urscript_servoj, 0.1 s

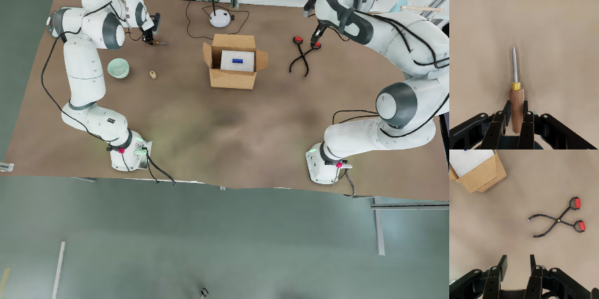R joints 5 -14 12 -125 2 110 -44, 455 -380 335, 0 -2 -100, 87 -49 1, 40. L joints -13 38 10 -103 -9 141 98, 655 496 21, 0 0 -100, -100 8 0, 22. Camera -317 -10 1201, 26 1 -97, 6 -100 1
servoj([0.0947, -0.2519, 0.2053, -2.1757, 0.0333, 1.9225, -0.7638]) # right
rq_move(139) # right
servoj([-0.2227, 0.6691, 0.1795, -1.8001, -0.1625, 2.4546, 1.7028]) # left
rq_move(190) # left

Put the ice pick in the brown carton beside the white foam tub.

servoj([0.0938, -0.2912, 0.1928, -2.2064, 0.0507, 1.9255, -0.7856]) # right
rq_move(138) # right
servoj([-0.2734, 0.6378, 0.2280, -1.8622, -0.2048, 2.4767, 1.5970]) # left
rq_move(255) # left
